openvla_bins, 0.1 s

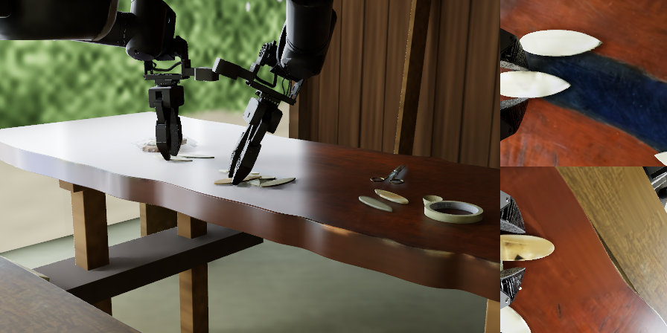R -32 22 1224, -41 90 16, -18 -26 95, 40. L -190 -29 1442, 4 98 20, -31 21 -93, 31. Camera 300, 0 -98 -22

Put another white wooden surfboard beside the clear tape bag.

128 128 128 128 127 128 66 128 128 128 128 128 128 119
